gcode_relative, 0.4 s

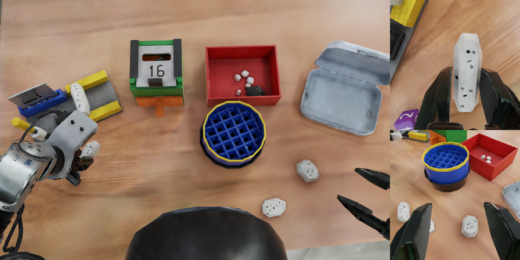R 147 -237 157, 59 70 -40, 73 -67 -9, 49. L 233 228 46, 20 -20 -96, -64 -77 3, 24. Camera 113 16 689, 25 -1 -97, -4 -100 0

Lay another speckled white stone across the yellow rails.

T1 G91 G1 X0.0 Y0.0 Z0.0 A0.0 B0.0 C0.0 S50.4
T2 G91 G1 X18.5 Y1.2 Z7.5 A-1.3 B-2.9 C3.7 S0.0
